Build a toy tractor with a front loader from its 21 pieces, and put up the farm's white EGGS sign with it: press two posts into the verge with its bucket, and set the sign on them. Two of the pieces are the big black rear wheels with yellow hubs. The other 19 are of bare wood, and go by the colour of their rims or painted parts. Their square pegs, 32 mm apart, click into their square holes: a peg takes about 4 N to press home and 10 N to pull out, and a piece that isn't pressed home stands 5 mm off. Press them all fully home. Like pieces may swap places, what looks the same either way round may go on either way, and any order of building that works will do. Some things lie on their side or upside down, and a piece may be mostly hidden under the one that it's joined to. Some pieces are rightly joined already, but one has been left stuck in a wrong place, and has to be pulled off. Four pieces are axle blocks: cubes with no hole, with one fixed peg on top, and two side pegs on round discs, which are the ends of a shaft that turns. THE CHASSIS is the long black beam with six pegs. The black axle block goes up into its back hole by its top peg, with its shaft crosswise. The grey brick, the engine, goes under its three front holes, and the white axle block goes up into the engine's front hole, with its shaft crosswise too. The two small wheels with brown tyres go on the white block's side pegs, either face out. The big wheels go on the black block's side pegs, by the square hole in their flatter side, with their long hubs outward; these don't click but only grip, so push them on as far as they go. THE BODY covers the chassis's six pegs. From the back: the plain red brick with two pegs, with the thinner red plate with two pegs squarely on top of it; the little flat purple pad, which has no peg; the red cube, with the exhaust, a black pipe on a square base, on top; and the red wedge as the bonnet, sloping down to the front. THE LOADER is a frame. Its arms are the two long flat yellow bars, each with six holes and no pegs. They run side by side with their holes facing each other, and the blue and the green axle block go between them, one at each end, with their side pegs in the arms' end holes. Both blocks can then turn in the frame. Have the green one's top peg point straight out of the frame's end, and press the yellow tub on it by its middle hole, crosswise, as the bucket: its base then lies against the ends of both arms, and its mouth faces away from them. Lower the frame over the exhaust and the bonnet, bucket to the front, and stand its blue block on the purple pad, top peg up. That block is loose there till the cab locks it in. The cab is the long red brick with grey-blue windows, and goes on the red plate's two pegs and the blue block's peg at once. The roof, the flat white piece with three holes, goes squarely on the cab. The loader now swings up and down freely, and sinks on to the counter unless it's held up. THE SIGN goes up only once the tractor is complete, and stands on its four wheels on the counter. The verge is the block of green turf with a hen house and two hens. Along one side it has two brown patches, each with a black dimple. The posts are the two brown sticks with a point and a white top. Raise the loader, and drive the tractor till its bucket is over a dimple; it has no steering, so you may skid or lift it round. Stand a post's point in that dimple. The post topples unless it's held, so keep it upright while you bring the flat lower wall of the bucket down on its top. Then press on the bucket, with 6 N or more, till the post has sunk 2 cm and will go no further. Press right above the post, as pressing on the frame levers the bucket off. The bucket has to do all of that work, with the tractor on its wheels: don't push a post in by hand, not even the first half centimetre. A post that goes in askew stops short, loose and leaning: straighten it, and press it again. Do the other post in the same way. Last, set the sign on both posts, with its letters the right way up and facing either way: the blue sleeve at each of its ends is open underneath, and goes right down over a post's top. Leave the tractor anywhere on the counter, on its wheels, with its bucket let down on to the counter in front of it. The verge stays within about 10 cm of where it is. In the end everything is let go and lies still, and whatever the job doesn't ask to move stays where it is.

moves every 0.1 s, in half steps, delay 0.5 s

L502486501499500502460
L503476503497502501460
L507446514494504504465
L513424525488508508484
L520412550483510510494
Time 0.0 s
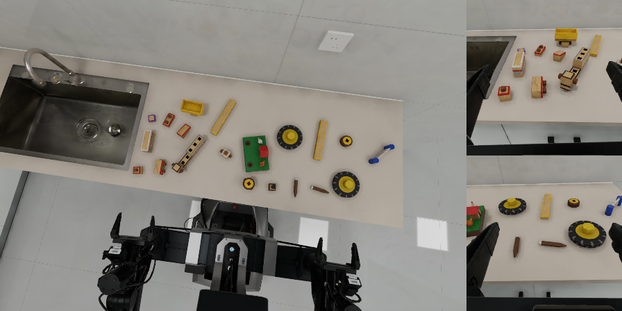C580 R589684210516502599599503484104 L420681233510500599599501490104

L524414569477512512500
L528438595472512514500
L531454609470512513500
L549490622466520513500
L542510629463514514500
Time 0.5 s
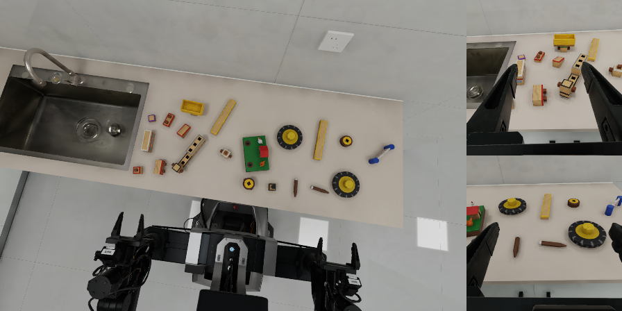C580 R589684210516502599599503484104 L422667237515505599599505485056

L544540628463514514500
L548558626464516513500
L547584612464516513500
L547598603464514513500
L546612585464516513500
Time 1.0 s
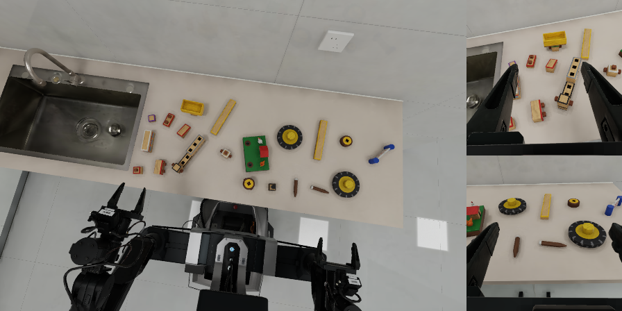C580 R589684210516502599599503484104 L430656262523529593595512473056

L543622576464516513500
L538632558464514513500
L537638545463514510500
L533644525463514510500
L527644514465512511500
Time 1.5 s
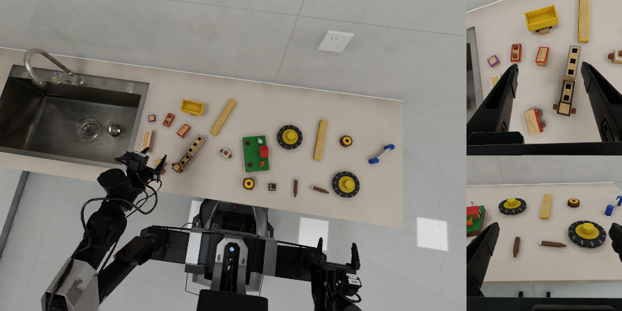C580 R589684210516502599599503484104 L441673288529556578590513457056

L520628498468510508500
L516610489471510507500
L509576484481508505500
L504548486488504503500
L502526490493502501500
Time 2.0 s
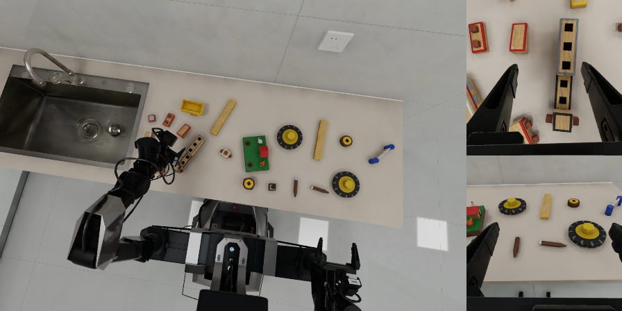C580 R589684210516502599599503484104 L448704298530578555583507445056

L501514494
L500510496
L500508496
L500508496
L500508496
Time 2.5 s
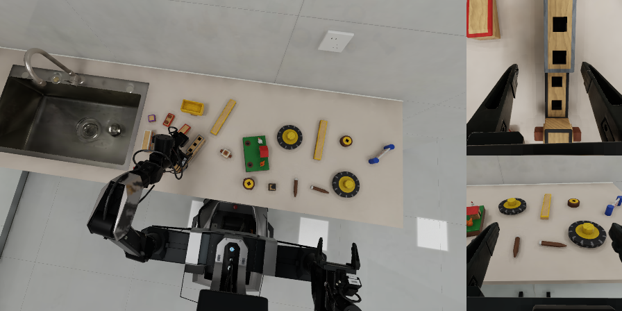C580 R589684210516502599599503484104 L451719297530585543580502440056

L500506496
L501504498
hold
hold
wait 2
L504518502
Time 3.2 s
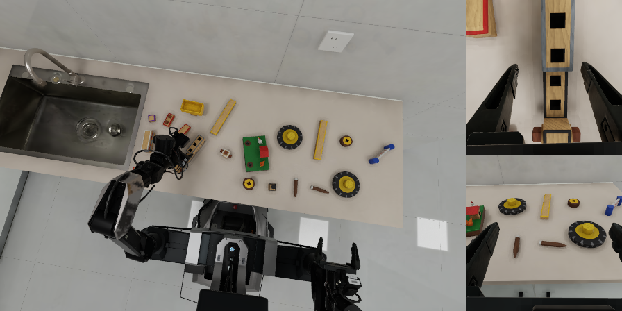C580 R589684210516502599599503484104 L451720296530586542580502440056

L510538502498502499500
L512560503
L513568506
L509554504
L505538502
L503518503
L501506503
hold
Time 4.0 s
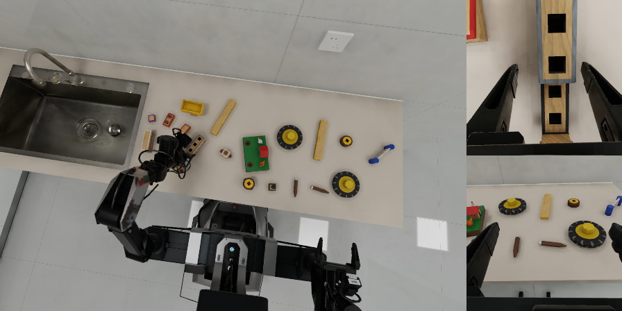C580 R589684210516502599599503484104 L453729298531585542579502439056

hold
hold
L499500502498498499460
L499500502498498499460
L498500499499500502460
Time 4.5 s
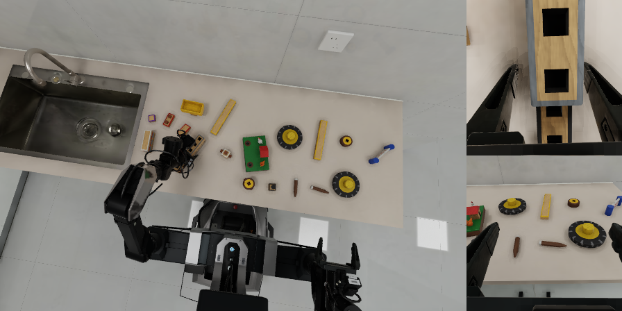C580 R589684210516502599599503484104 L454734298531586541579501438056

L497500501499500502470
L497500501500500500470
L497500501500500500470
hold
hold
hold
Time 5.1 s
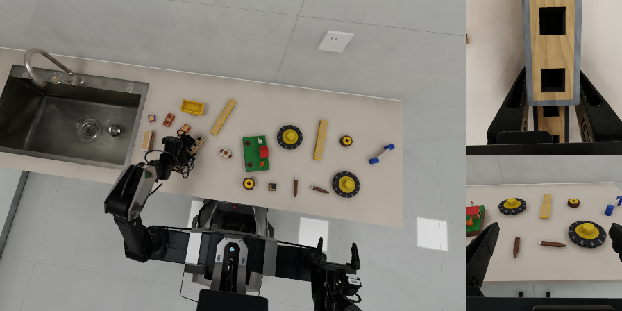C580 R589684210516502599599503484104 L454734298531586540579500439031

hold
R496488500500498504460 L500488500
R492476503501494507460 L500478500
R483446508501488518460 L503454497503504499490
R471426516499478528476 L508428501509508495490
R463408530492472538488 L535414500522524485490
R455404544486466546500 L560416491528536480490
R452412560478466549500 L576430481531538479490
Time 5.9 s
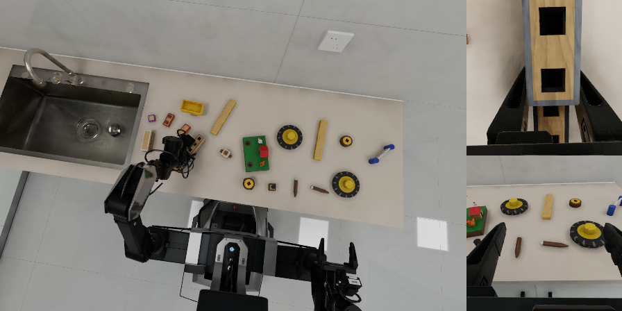C580 R589682211515502599599505485072 L454734297531587539579499439031

R447424571475462552500 L587442470529540478490
R448442580467464555500 L593448466528540480490
R475456592459480559500 L593452466528540480490
R453474593453468558500 L598454466528540480490
R452488595449470556500 L598456466527538479490
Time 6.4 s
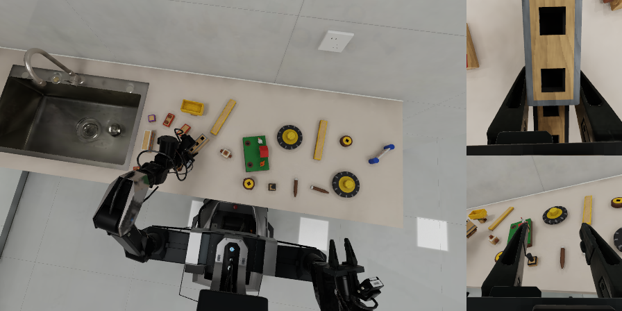C580 R579662218489508599591540507048 L463718295547577543565503424031

R451506592446472555500 L598460464526538481490
R452520590442474553500 L599462463526538481490
R453536587437476553500 L599466463526536481490
R453546582434478552500 L603462464527536479490
R457558573429480548500 L603462464527536479490
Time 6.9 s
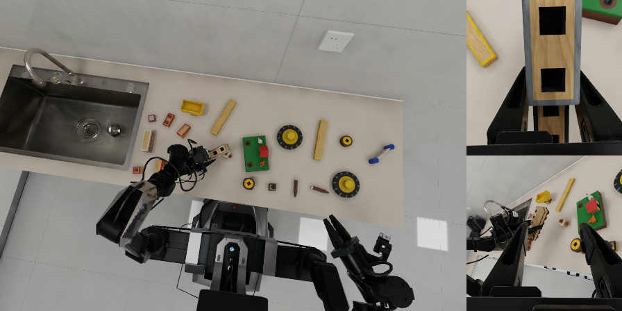C580 R566651236453523585555583508048 L485707288573557539538513408031

R457564564428482545500 L601462463527536479490
R460574552427484542500 L601462463524534480490
R462582542426484540500 L599462463524534480490
R470576528434488532500 L586464468521528481490
R474568519442490527500 L573466473518522484490
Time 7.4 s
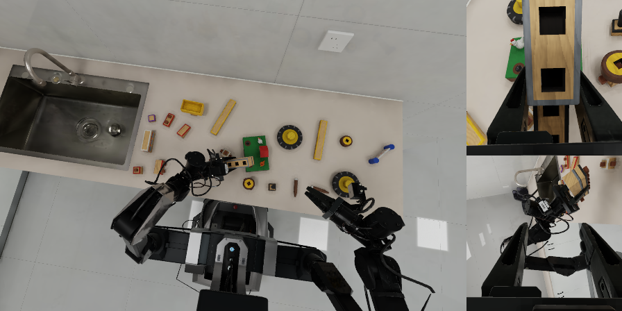C580 R555658254424532557513593466048 L509700279590537524513530405031

R482548507460494517500 L549472482511516490490
R488532502476496509500 L533476488508510492490
R496514500489498504500 L516486494504504495490
R497504501 L506490496
L503490497
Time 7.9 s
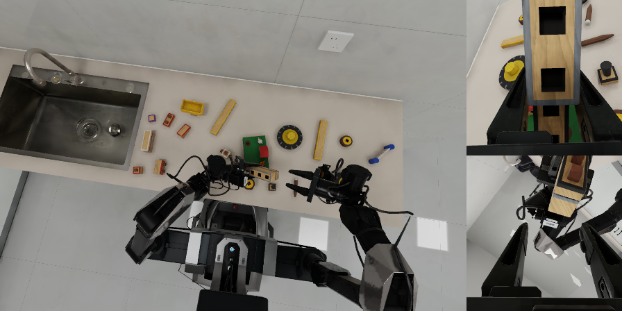C580 R546674262409529529493559419048 L530693272597522506495545411031

L503490499
L503490499
L503490499
L501492498
L501494498
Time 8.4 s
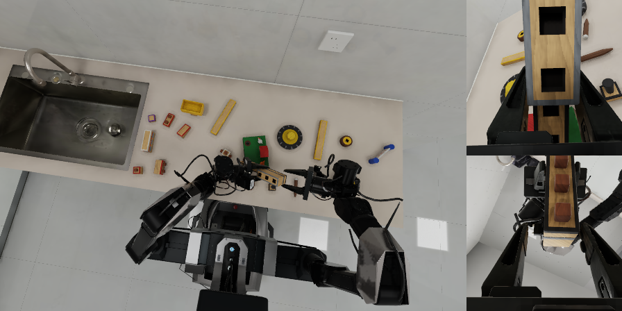C580 R545677263407528525492550414048 L534692270598519502493548412031

L500496500
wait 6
R482508505499498502500
R465518511498498504500
R447526512
R439532510497496503500
R449526506
R465522505
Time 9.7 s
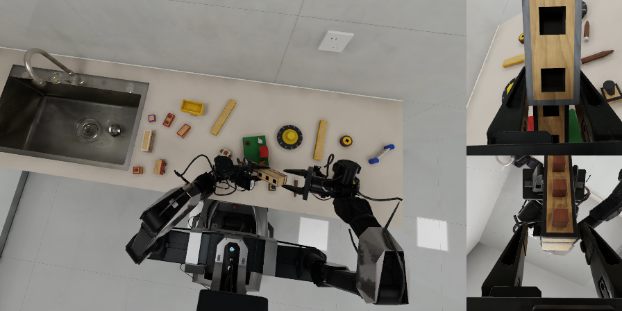C580 R544677263407527525492550414048 L534691270598518502493548413031

R485512500
R495506498
R501504498
R501504498
R501504498
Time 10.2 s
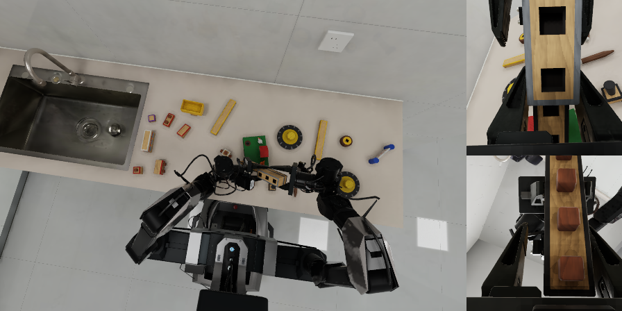C580 R533681267406525522492549413048 L534691270598518502493548413031

R501504498
hold
hold
hold
R500500500500502500460
R500500500500500500460
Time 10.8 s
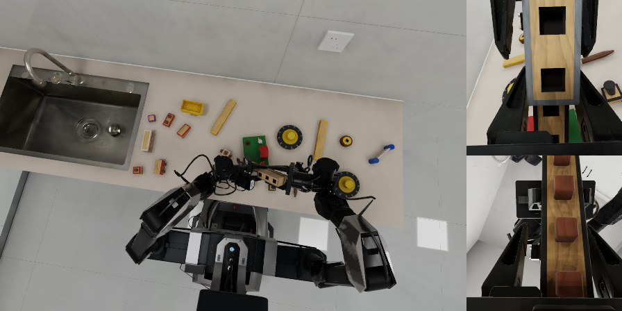C580 R532682266406525522493549413048 L534691270598518502493548413031

R500500500500500500466
R501498503503500499469
R501498503503500499469
R500498500500500500469
hold
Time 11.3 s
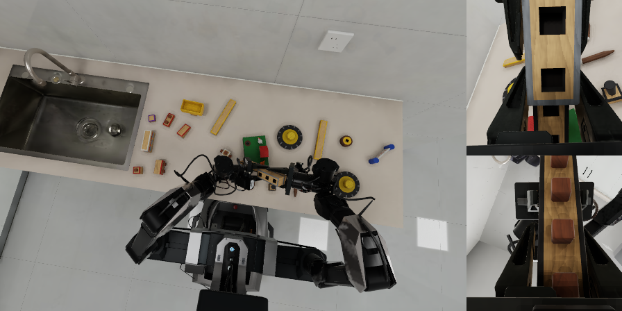C580 R532683266406525522492548413032 L534691270598518502493548413031

hold
hold
hold
L501500498500502500517
L501500498500502500517
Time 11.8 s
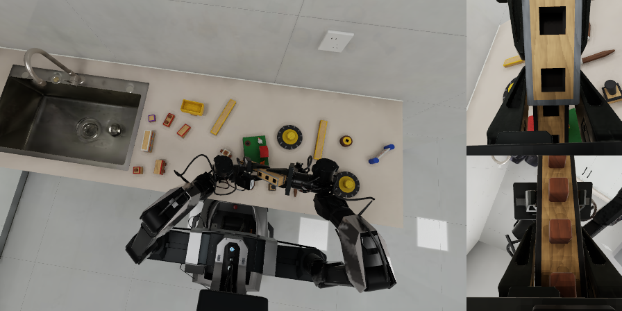C580 R532683266406525522492548413032 L534691270598518502493548413031

L501500498500500500515
hold
hold
hold
hold
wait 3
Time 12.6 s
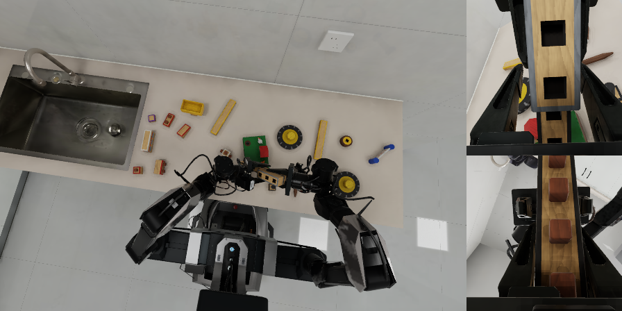C580 R532684266406526522492547412032 L534690270598517501492549413047

hold
L487498501
L474496500
L442488499
L415480500
L390482511497482507500
L383488519494462515500
R493506501506500496490 L382496525489452519500
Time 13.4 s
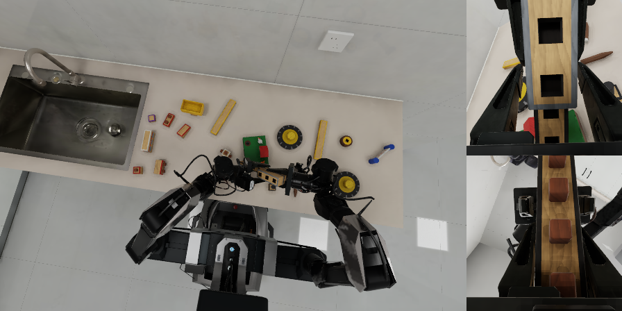C580 R532683266406526522492547412032 L533690269598518501492548413047

R486510503511500494490 L384504530486452522500
R466522503522496485490 L383512538485450524500
R454534502528494480490 L384512541488450523500
R436542501538492473490 L386514542486450522500
R427548503547492468490 L386516542486452522500
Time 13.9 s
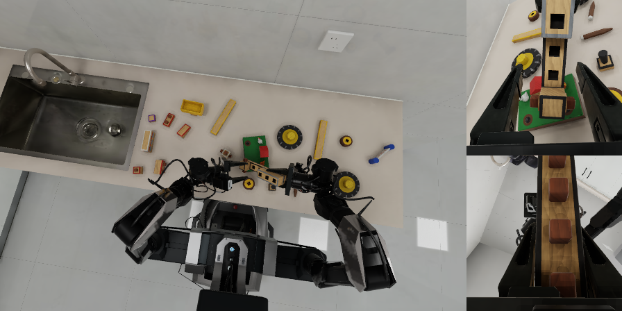C580 R532683266406526523492549413032 L509688273594526520506545411047

R421548501550488465490 L385516544485454524500
R422548499549486462490 L386516546485454524500
R423546501549486462490 L386514551486454522500
R421540505551484463490 L384516550486456522500
R424540504551482463490 L384518550486458522500
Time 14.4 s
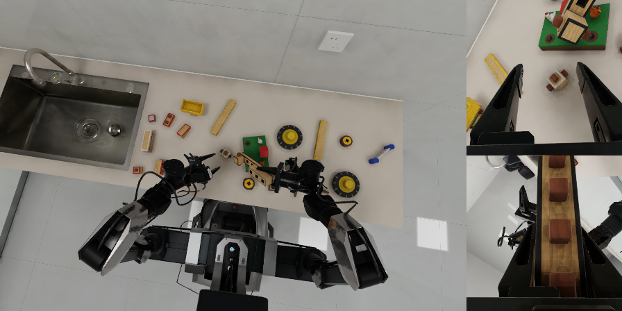C580 R520689269412536531507575434032 L480692283570549552536539415047

R424540504552482461490 L385518548486458522500
R426542505552482461490 L401518542488466519500
R424542504550482461490 L418516534489474515500
R426544505551482459490 L443512525493484510500
R429546504551482457490 L462508516495490507500
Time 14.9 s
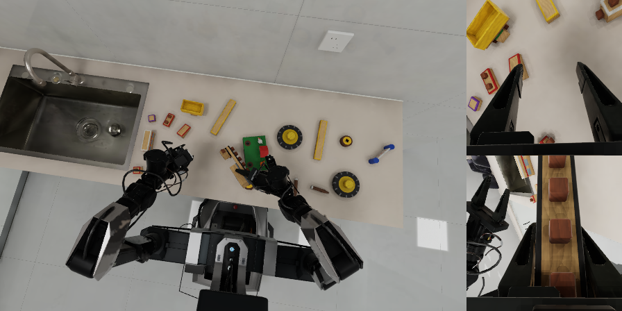C580 R503700270422548539542587475032 L452697294534568565558539429047

R431550503550482456490 L482506507497494503500
R433550504548482455490 L492502503
R436554502548480455490
R440558502549482454490
R454560502545484456490
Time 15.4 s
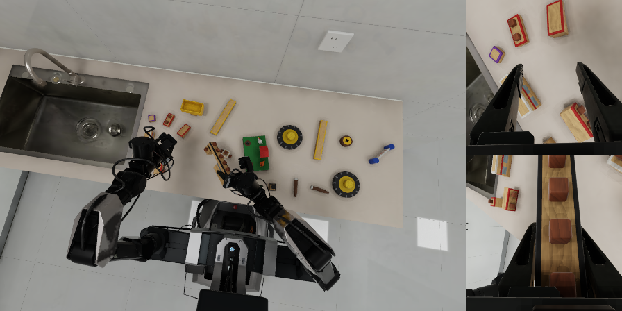C580 R487710273434553553571566522032 L434700301513576564567541438047

R463560499539486460490
R480558500522492475490
R491552500509498489490
R499538502
R499524502
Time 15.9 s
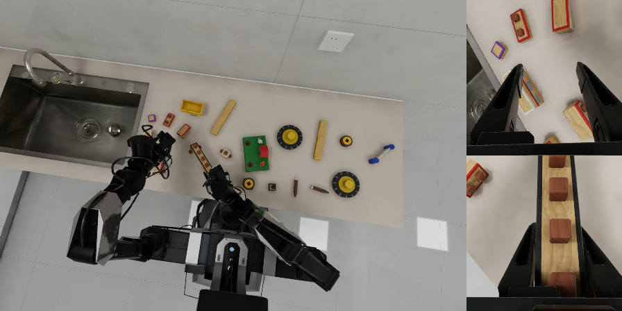C580 R473721274445551566582516555032 L434700301512576564568541439047

R501510503
hold
hold
hold
R501500503502500501517
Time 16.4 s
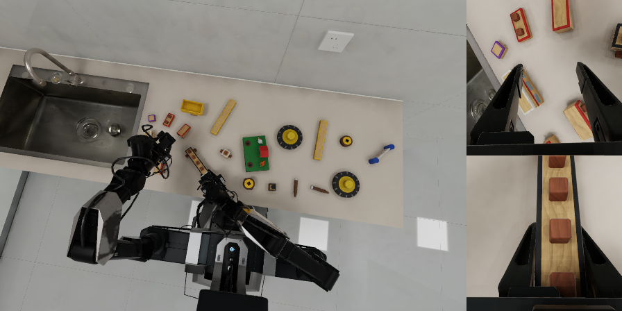C580 R471732274449551569581501559032 L433700301512576564568541439047

R499500502502500501517
R500502500500500500515
R503506497
R503504499
R503504499
hold
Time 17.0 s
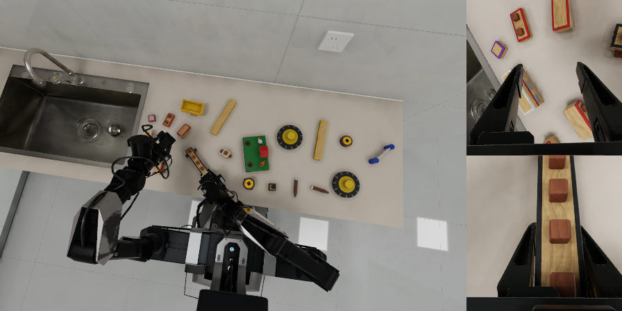C580 R470732274448549570581501559045 L433700301512576564568541439047

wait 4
R505488493 L499504497497494497540
R510476487 L498506495492486494540
R522442470 L497514486483468488527
R532416457 L497516481477454483507
R558404453493502497500 L500520474472442484500
R582406457484504493500 L501522472472430484500
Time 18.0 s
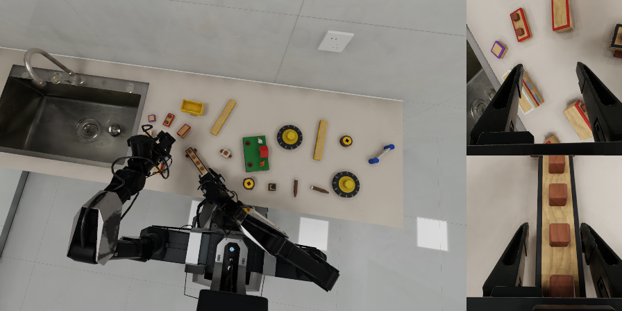C580 R470731274448549570581501559047 L433700301511576564569540440061

R614418469478508490500 L504524471477424488500
R632428481475510491500 L502524470479422493500
R645442489475512493500 L502524470485422500500
R645448493474512495500 L500524470489420506500
R627456494477510497500 L502526470497422512500
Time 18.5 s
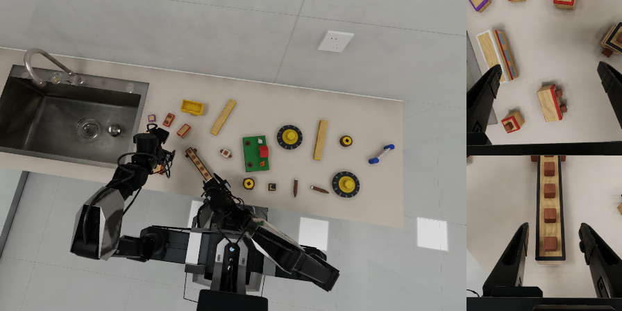C580 R481717265451555567581501558047 L431705296496587548595519475087

R609460495483510499500 L499528471502422516500
R577472494489508500500 L500530470511424520500
R551480494494506499500 L498530471517428525500
R524490495 L497532472526434531500
R511500496 L493534475533438534500
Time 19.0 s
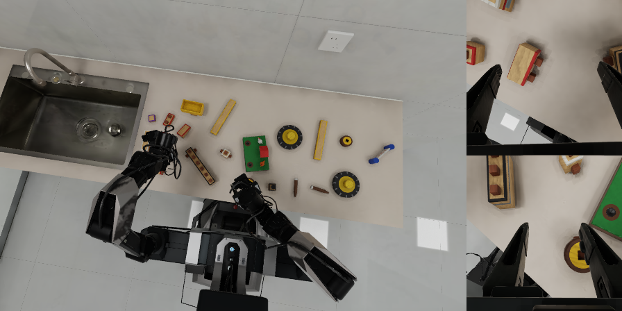C580 R512704262460572556586509551047 L429710288467591525587518547087

R503502497 L494536480531454529500
R503502499 L492534483528466525500
L493526491521478518500
L496520494512488512500
L499510497507494505500
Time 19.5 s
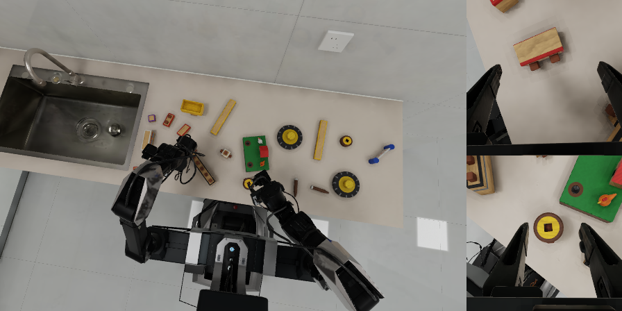C580 R523700261462575554588511547047 L426717281436576511532513594087

L501504498
hold
hold
L492516499
L483532499
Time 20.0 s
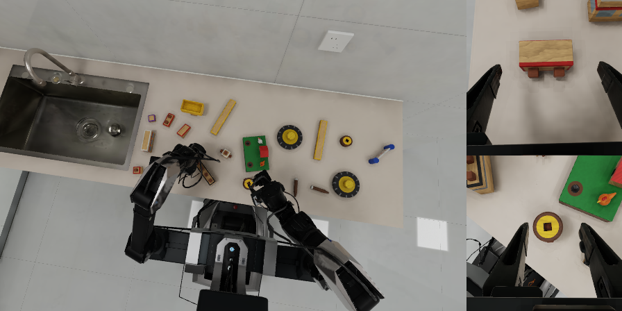C580 R523700261462575553588511547047 L425723280425565509512499599087

L475546498497502501500
L470552500
L474542500
L481530498
L492514499
L496504498
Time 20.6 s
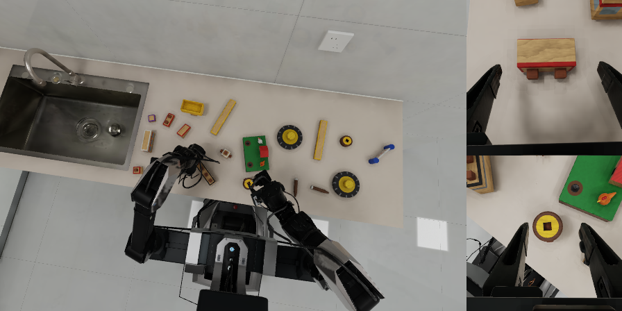C580 R523700261462576553588511547047 L423728280425565510513499599087

hold
hold
L500500500500500500460
L500500500500500500460
L500500500500500500460
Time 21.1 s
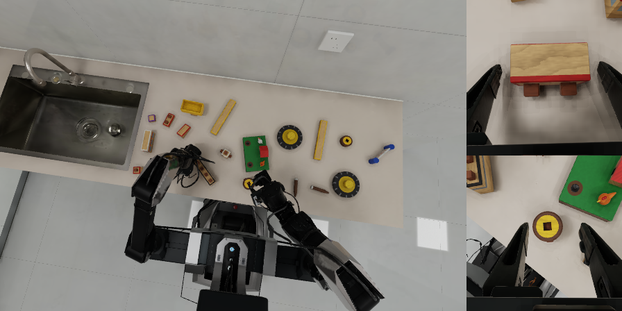C580 R523700261462576553588511547047 L419734280425565510513500599087

L500500500500500500460
L500500500500500500460
L500500500500500500460
hold
hold
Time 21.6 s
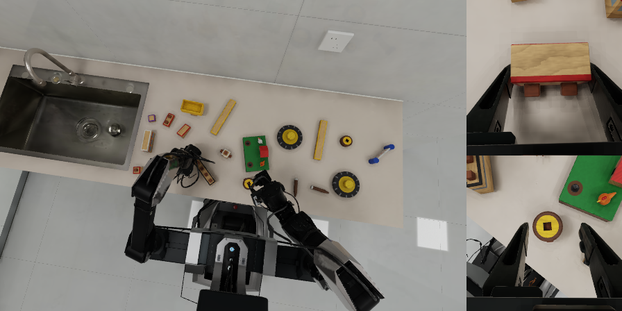C580 R523700261462575553588511547047 L419734280424565510513500599063

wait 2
L500488500
L500476500
L504452502506494492490
L507430505510490482490
L527426514522476459490
L544434519530464441490
L558442527533460434490
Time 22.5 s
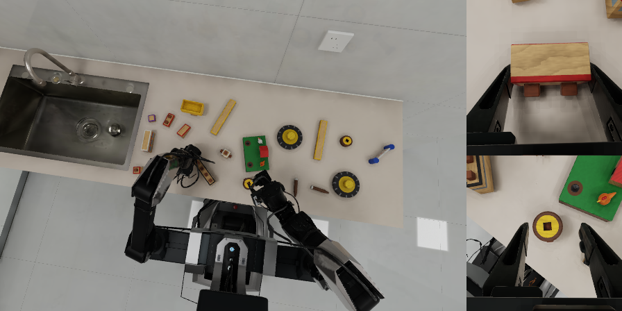C580 R523700261462575553588511547047 L419733280424564509513501599063

L563448532533462434490
L567456531531466433490
L571460533530468430490
L571468533528472427490
L570474530526474426490
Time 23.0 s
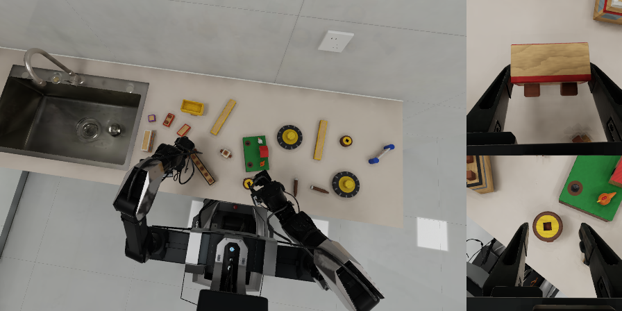C580 R523700261462575553588511547047 L427719282451587507488485598063

L567488527523480427490
L566496524523484427490
L546512516517490440490
L529520508513496455490
L514522504508498473490
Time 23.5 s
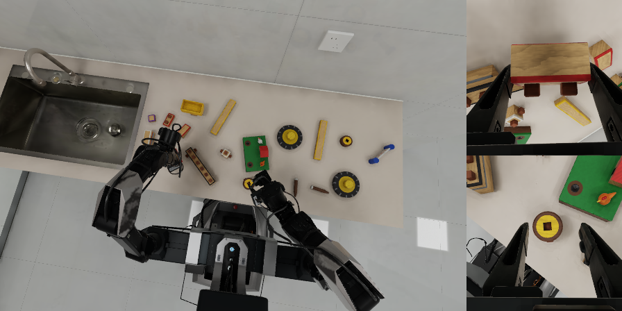C580 R523700261462575553588511547047 L446711290508597523451484585063

L505520498503498484490
L502514496499498493490
L501506498
hold
hold
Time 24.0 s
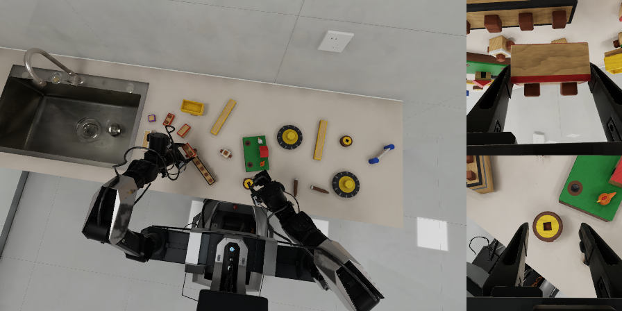C580 R523700261462575553588511547047 L457712295548578539441497580063

hold
L501502498
L498508495
L498512495
L497516497
L501510498
L501504498
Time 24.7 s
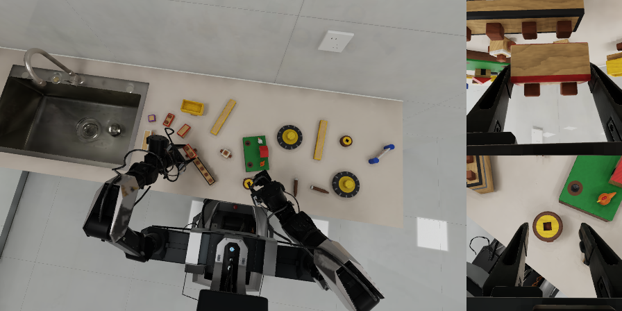C580 R523700261462575553588511547047 L457714295550577539440499580063

hold
hold
hold
L501500498
L501502498
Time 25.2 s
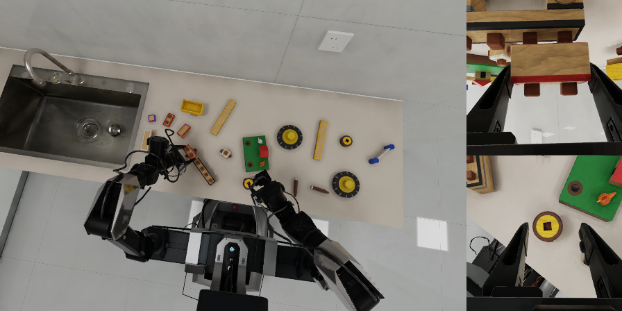C580 R523700261462575553588511547047 L456716294550577539440499580063

L501504498
L501506498
L501510498
L501510498
L500510500
L500506500
L500504500
hold
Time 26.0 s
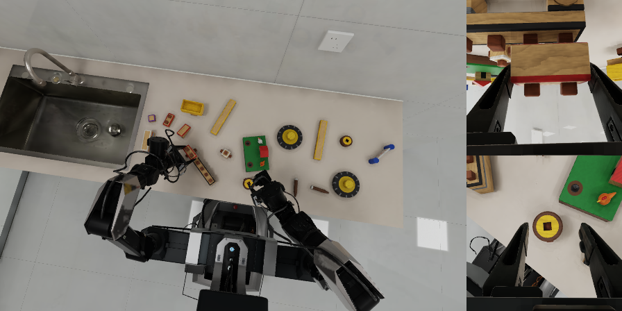C580 R523700261462575553588511547047 L456717294550577539440499580063

hold
L497514497
L496526494495500502490
L493528491492500503490
L490532487489498506490
